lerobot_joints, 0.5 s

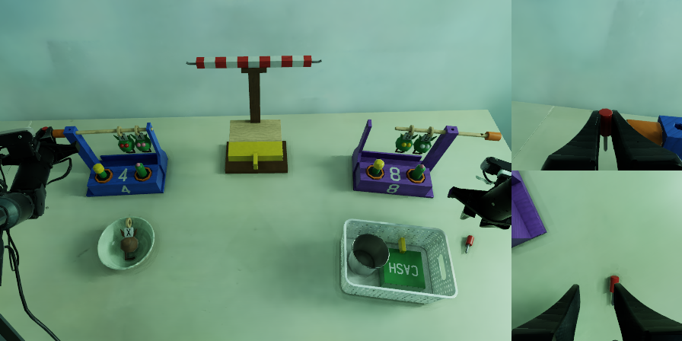R joints -28 111 -74 0 49 0, 349 -490 80, 17 -7 -98, -48 -88 -2, 34. L joints 25 121 -67 19 -41 -12, 540 495 162, 96 21 -17, 21 -98 -1, 12. Camera 16 -12 766, 56 1 -83, 0 -100 -2
{"right_j1.pos": -27.6, "right_j2.pos": 110.6, "right_j3.pos": -74.0, "right_j4.pos": 0.0, "right_j5.pos": 49.3, "right_j6.pos": 0.4, "right_grip.pos": 35, "left_j1.pos": 25.0, "left_j2.pos": 121.5, "left_j3.pos": -67.2, "left_j4.pos": 18.9, "left_j5.pos": -40.5, "left_j6.pos": -12.1, "left_grip.pos": 12}

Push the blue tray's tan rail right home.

{"right_j1.pos": -30.2, "right_j2.pos": 115.4, "right_j3.pos": -79.0, "right_j4.pos": -0.9, "right_j5.pos": 56.8, "right_j6.pos": 1.1, "right_grip.pos": 34, "left_j1.pos": 25.0, "left_j2.pos": 121.5, "left_j3.pos": -67.2, "left_j4.pos": 18.9, "left_j5.pos": -40.5, "left_j6.pos": -12.1, "left_grip.pos": 5}
